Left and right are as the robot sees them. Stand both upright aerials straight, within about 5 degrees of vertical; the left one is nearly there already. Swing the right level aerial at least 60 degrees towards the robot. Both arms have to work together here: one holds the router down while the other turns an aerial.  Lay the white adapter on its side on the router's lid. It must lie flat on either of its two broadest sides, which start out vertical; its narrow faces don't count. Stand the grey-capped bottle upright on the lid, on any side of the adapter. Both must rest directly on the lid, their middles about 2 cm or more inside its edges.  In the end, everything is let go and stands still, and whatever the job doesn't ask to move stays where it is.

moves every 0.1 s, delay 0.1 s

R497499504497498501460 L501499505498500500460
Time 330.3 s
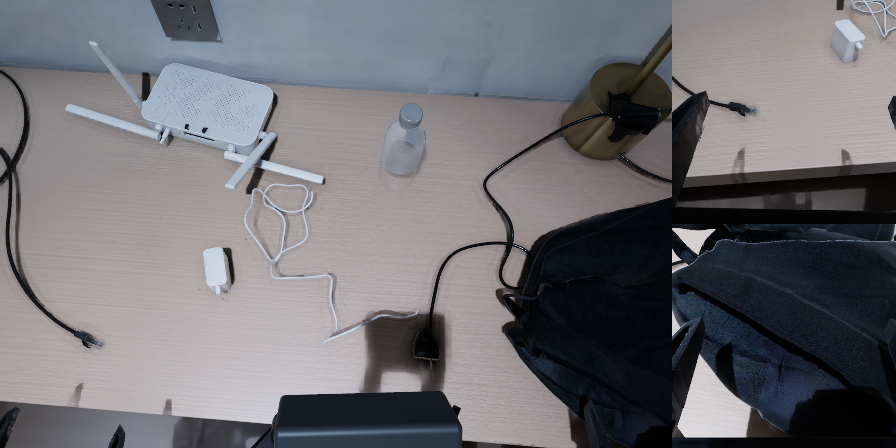C568 R584640253498525597599488505108 L427638247512525596599506486107

R494499509494496502460 L501498509495501501460
R488497520489493504460 L502498521488501501460
R482496529484489505460 L504498531483502501460
R478499539480488507460 L506502544481503501460
R474501543479487508460 L506508551479503502460
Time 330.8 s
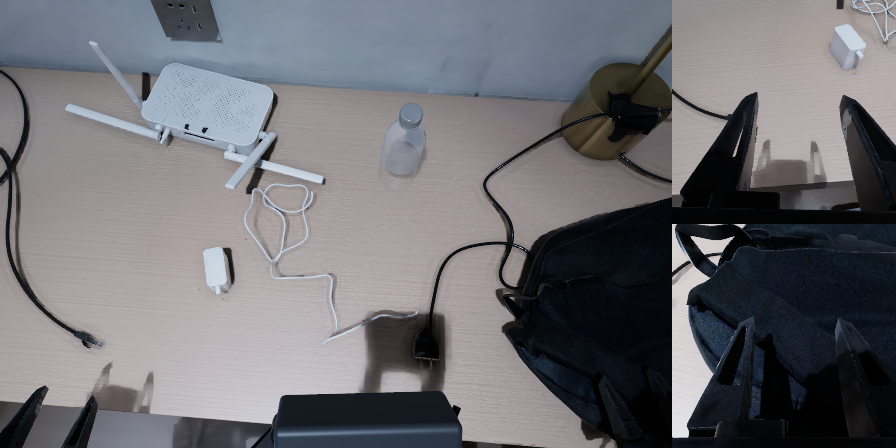C568 R577638263484542589598495520032 L428634257514536592598504483031

R470504549479489507469 L507513561479503501470
R468504553480492506485 L510515571480503501486
R453506553483491504500 L513518581482503501500
R450507553485494501500 L516520590483503501500
R442510549489497499500 L519522596484502501500
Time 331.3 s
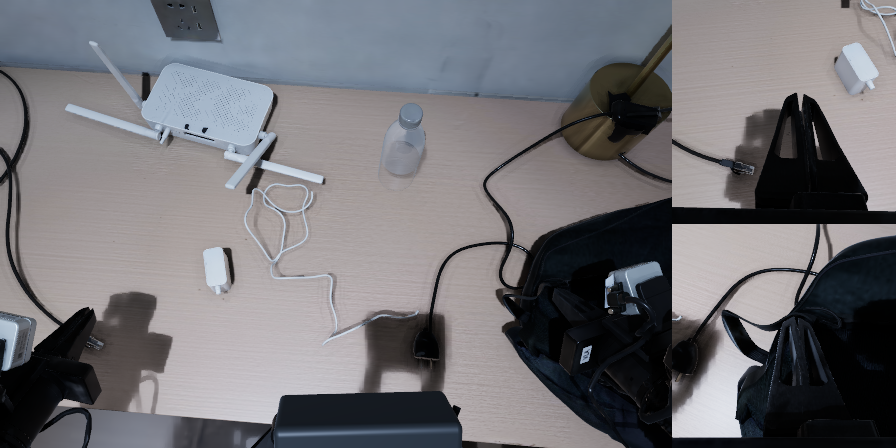C568 R559640288469564570594510532000 L430634282517552584598501480000

R442511548492502497500 L521525600485501502500
R438515543494503495500 L522528601487500502500
R438518542495505494500 L523532599487500502500
R437520540495505494500 L523534595489500502500
R439521540496506493500 L523534591491500502500
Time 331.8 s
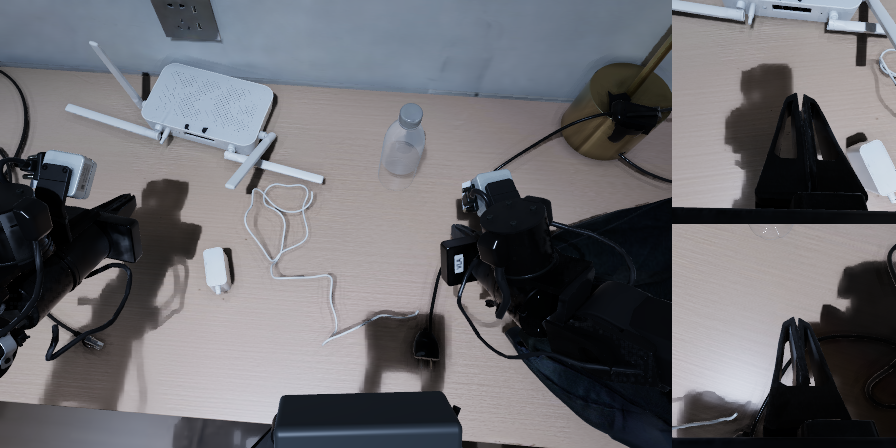C568 R532646309483573567598504521000 L435637320516561578598499481000

R441519540497505494500 L521533584493499502500
R443518540498504496500 L519532577494499501500
R448516540500503498500 L517532568496500501500
R451515539 L516532563498500501500
R457515536502501501500 L513541547
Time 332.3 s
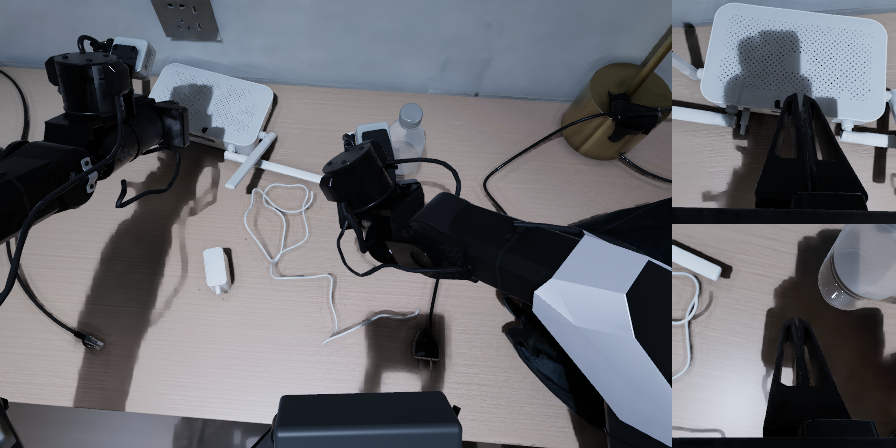C568 R506654328492575566599498514000 L442642357514562577598500482000

R462515534504502502500 L511548535498499501500
R474513523503502502500 L507546518497500501500
R483510514 L505537509497500501500
R492504506 L503520503
R497499503 L502508501
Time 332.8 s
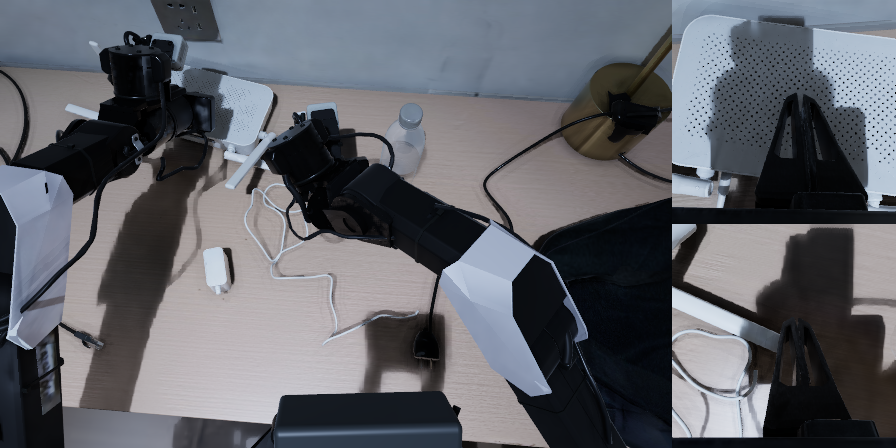C568 R495659338492572569599499512000 L444657366513564576599500484000

L502503500
L502502500
L501502500
L502502500
L501502499
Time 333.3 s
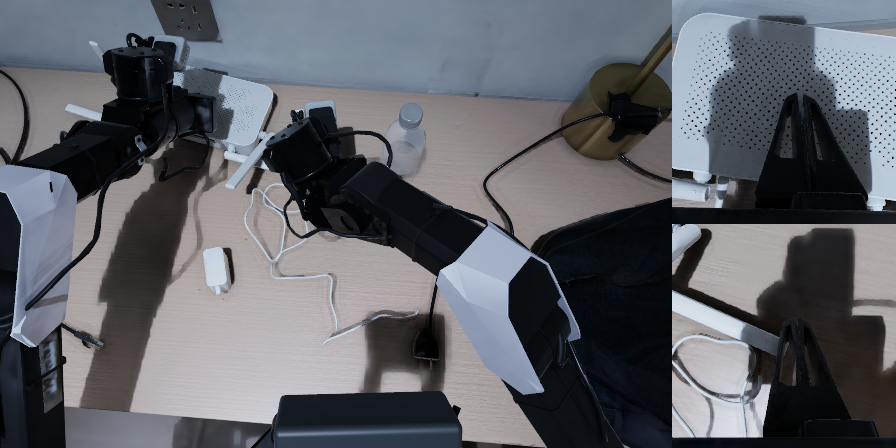C568 R495659338492572569599499512000 L444657366513564576599500484000

hold
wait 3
L500504500
R500501501501500501500 L500507500
R500508505 L500512500
R500516507502500500500 L500516500
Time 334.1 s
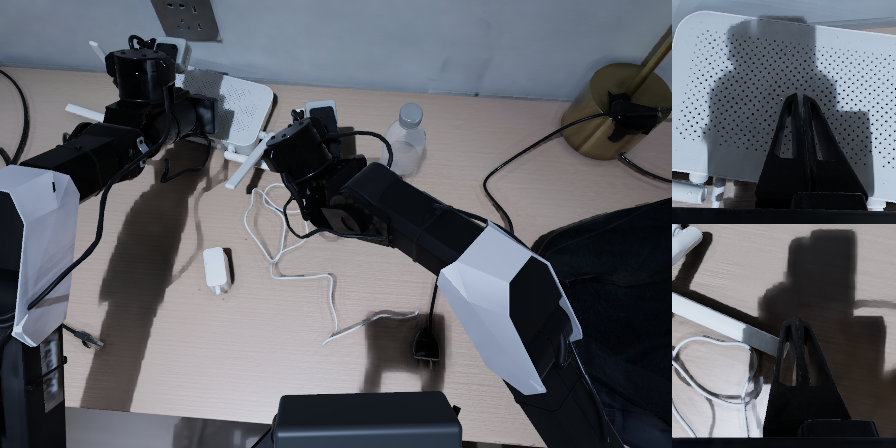C568 R494658339491571570599501511000 L444659367513563576599500484000

R500525509 L500517499
R500533508 L500516499
R498527506 L499511500
R495519503 L499511499
R491508496497496500500 L499510499
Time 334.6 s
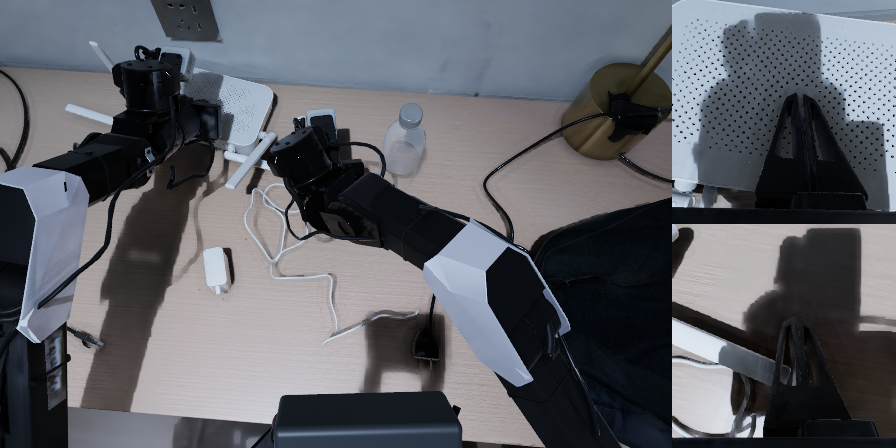C568 R494669342493570571599500510000 L445662367513562577599500484000

R490502490495494500500 L499510498
R488501480492489499500 L499510498
R485501473490485498500 L499510498
R483503469490483497500 L499510498
R480504468492482497500 L499510498
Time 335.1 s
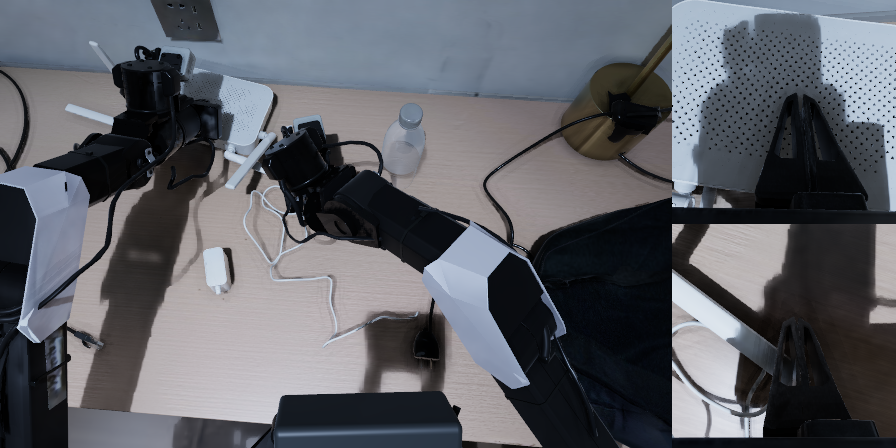C568 R489668335483578560596500528000 L445662367513562577599500484000

R476505468495481498500 L499510498
R474505468496481499500 L499510498
R473505470497481499500 L499510498
R472505472499481499500 L499510498
R470505475499481500500 L499510498
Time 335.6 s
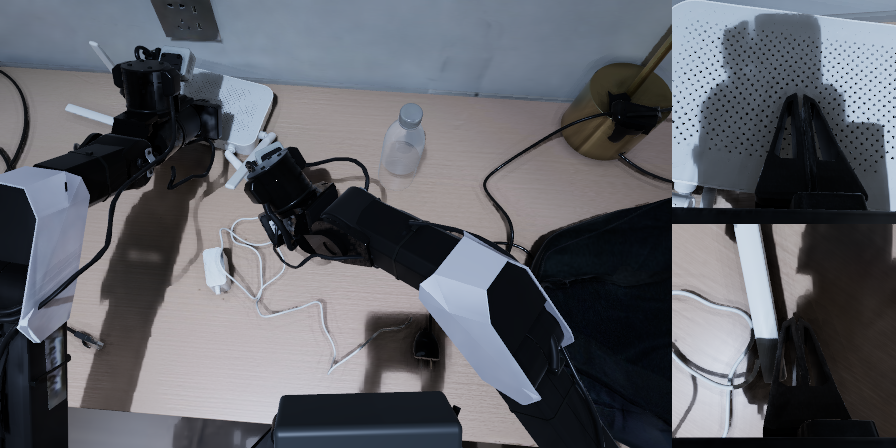C568 R478668322468580550583499556000 L445662367513562577599500484000

R468505476499481500500 L499510498
R467504480500482501500 L499510498
R466504482501482502500 L499510498
R474503487502486503500 L499510498
R481503492502490503500 L499510498
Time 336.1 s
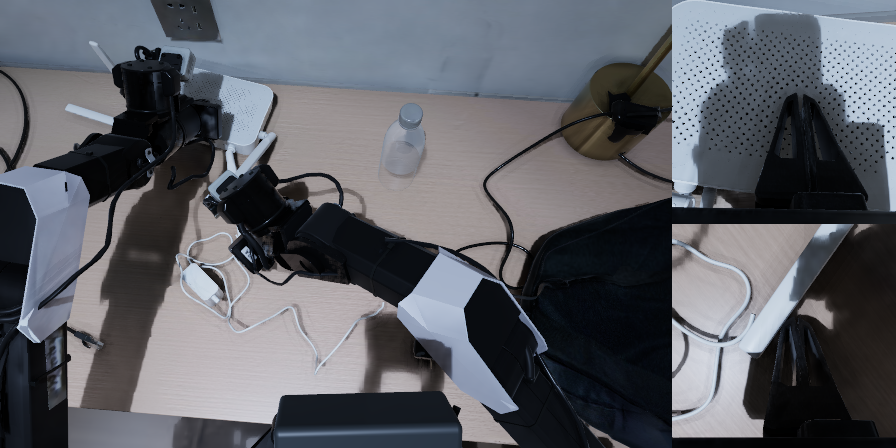C568 R465669314454579540564498577000 L445662367513562577599500484000

R490502495500495502500 L499510498
R494501497 L499510498
R496501497 L499510498
R496500497 L499510498
R497501497 L499510498
